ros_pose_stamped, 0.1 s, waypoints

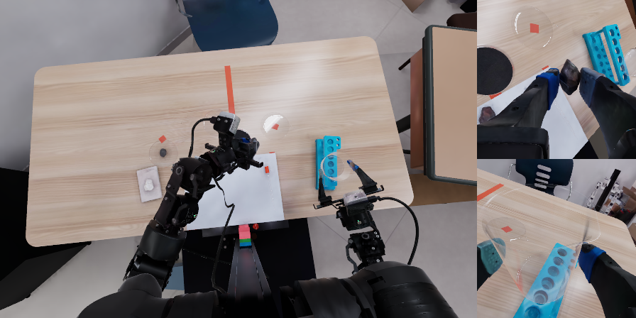R 208 -248 149, 98 16 -9, 18 -95 25, 67. L 288 -38 176, 40 -69 -60, -46 -72 52, 18. Camera 142 10 752, 19 -2 -98, -10 -99 0
right_pose: {position: {x: 0.2080, y: -0.2481, z: 0.1493}, orientation: {x: 0.722, y: 0.152, z: 0.674, w: 0.032}}
right_gripper: {position: 0.0672}
left_pose: {position: {x: 0.2880, y: -0.0382, z: 0.1760}, orientation: {x: 0.882, y: -0.152, z: 0.286, w: 0.342}}
left_gripper: {position: 0.0183}

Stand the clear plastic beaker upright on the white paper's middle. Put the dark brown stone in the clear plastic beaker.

right_pose: {position: {x: 0.2681, y: -0.1743, z: 0.1519}, orientation: {x: 0.641, y: 0.256, z: 0.713, w: 0.122}}
right_gripper: {position: 0.0609}
left_pose: {position: {x: 0.2976, y: -0.0501, z: 0.1745}, orientation: {x: 0.876, y: -0.148, z: 0.287, w: 0.359}}
left_gripper: {position: 0.0113}
